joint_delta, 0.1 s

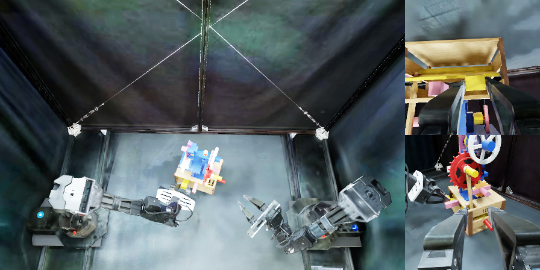R joints 34 -8 64 81 -83 -34, 48 -160 196, 70 72 -3, 72 -69 3, 25. L joints -2 14 27 57 53 68, 134 62 84, 65 -21 -73, 31 95 0, 24. Camera -214 21 1231, 45 -3 -89, 0 -100 3

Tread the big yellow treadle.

R500500500500500500501 L504491492506502502495
